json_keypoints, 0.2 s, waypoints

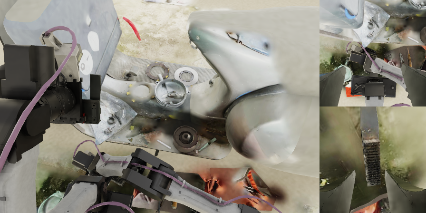R 145 272 -213, 23 18 -96, 92 -37 15, 47. L 144 245 349, 71 7 -70, 10 -100 0, 87. Camera -116 6 811, 54 10 -84, 18 -98 0
{"right": {"points": [117.9, 250.4, -98.3, 114.8, 284.7, -218.1, 176.2, 259.9, -208.1]}, "left": {"points": [59.6, 236.5, 434.0, 149.7, 191.4, 349.6, 139.1, 297.9, 349.4]}}

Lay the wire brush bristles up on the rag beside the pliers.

{"right": {"points": [120.4, 252.5, -101.2, 116.4, 287.2, -220.9, 178.9, 262.0, -210.9]}, "left": {"points": [59.7, 236.4, 434.2, 149.8, 191.3, 349.8, 139.3, 297.8, 349.5]}}
